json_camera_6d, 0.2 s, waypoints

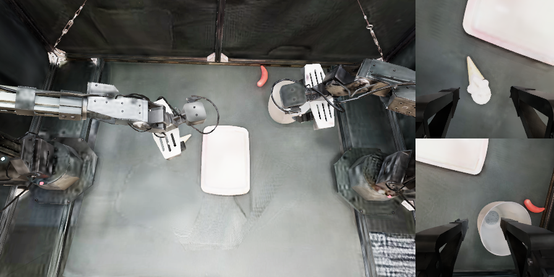R 230 -83 665, -30 16 94, -15 -98 12, 43. L -88 -1 709, 25 22 94, 32 90 -29, 60. Camera 769, 1 -36 -93
{"right": {"position": [0.230, -0.083, 0.665], "rotation": [-0.943, 0.110, -0.315, -0.154, -0.981, 0.117], "gripper": 0.043}, "left": {"position": [-0.088, -0.001, 0.709], "rotation": [0.916, -0.371, -0.154, 0.316, 0.902, -0.294], "gripper": 0.060}}

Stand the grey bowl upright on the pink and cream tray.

{"right": {"position": [0.258, -0.096, 0.676], "rotation": [-0.976, 0.164, -0.146, -0.198, -0.943, 0.269], "gripper": 0.042}, "left": {"position": [-0.100, -0.008, 0.718], "rotation": [0.817, -0.572, -0.073, 0.533, 0.798, -0.283], "gripper": 0.061}}
